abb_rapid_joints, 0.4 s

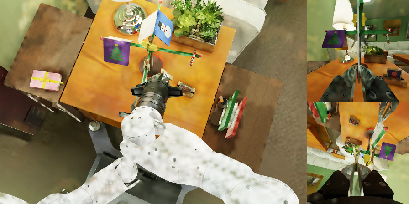R joints 26 -72 -30 -114 -41 -3 64, 516 35 379, 75 10 -65, -30 93 -21, 8. L joints 93 -96 -62 -54 11 -38 47, 486 96 114, 98 21 6, 21 -98 0, 3. Camera 224 -60 1336, 20 9 -98, 39 -92 0
T_ROB_R: MoveAbsJ [26.4,-71.7,-29.9,-113.7,-40.7,-3.1,64.3], vmax, fine, tool0;
T_ROB_R: g_MoveTo 8.4;
T_ROB_L: MoveAbsJ [93.2,-95.5,-61.9,-53.5,11.3,-38.1,46.8], vmax, fine, tool0;
T_ROB_L: g_MoveTo 3.1;

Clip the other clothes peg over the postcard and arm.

T_ROB_R: MoveAbsJ [23.5,-74.8,-25.4,-111.2,-35.8,1.1,65.8], vmax, fine, tool0;
T_ROB_R: g_MoveTo 0.0;
T_ROB_L: g_MoveTo 0.0;
